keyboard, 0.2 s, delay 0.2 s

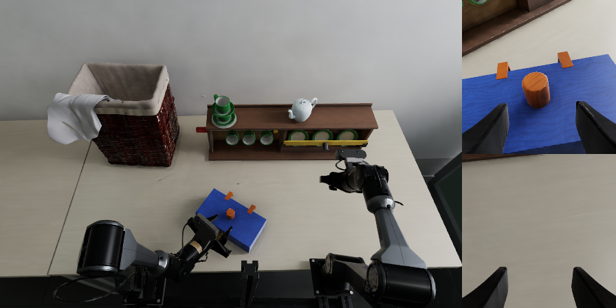R 332 808 414, 4 93 37, 99 1 -13, 51. L -55 879 309, 54 45 72, 77 9 -63, 55. Camera 998, -2 83 55, 100 3 0

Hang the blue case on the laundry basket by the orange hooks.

R> a1 L> d1 f1 q2 l1
